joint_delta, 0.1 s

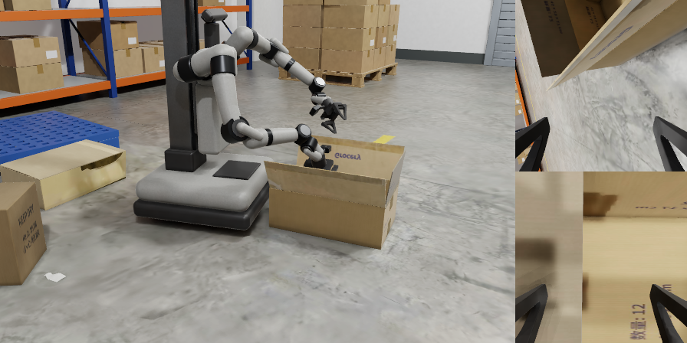R joints -17 20 -49 -97 -19 45 -49, 470 50 174, 8 46 -88, 99 -16 1, 90. L joints -45 70 -62 -81 -34 -39 5, 503 296 345, 53 -60 -59, -47 37 -80, 89. Torso joints 66. Base. Camera 714 -1783 877, -25 90 -34, 96 27 0

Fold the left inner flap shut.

R498504500482500512500500 L500500500500500500500501 B500500500
